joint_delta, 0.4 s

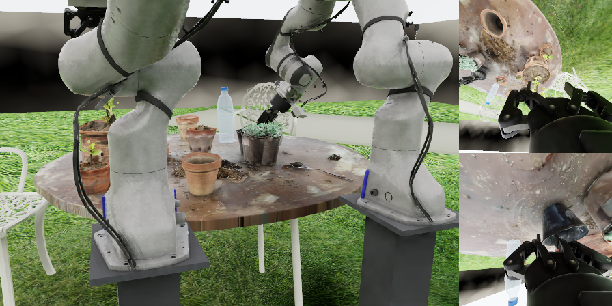R joints 8 32 -9 -109 71 139 -105, 675 -214 88, 29 56 -77, -76 62 16, 40. L joints 4 -62 8 -161 3 125 5, 343 365 383, 44 -1 -90, -2 100 -2, 88. Camera -778 366 358, 93 -30 -23, -30 -95 0

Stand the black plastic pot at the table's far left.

R503505502505502518501460
